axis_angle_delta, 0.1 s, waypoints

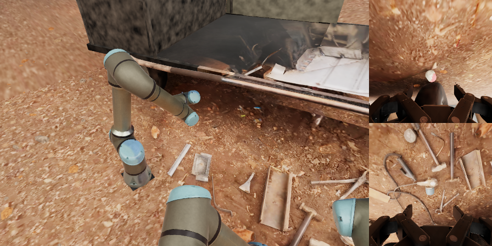R 376 -470 423, 49 -2 -87, 3 100 -1, 88. L 435 697 106, 0 78 -62, -100 3 4, 88. Camera -256 -338 1103, 45 57 -69, 79 -62 0

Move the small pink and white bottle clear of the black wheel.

left position: 0.8 6.8 -1.8; rotation: 0.25 -0.18 0.95 11.1
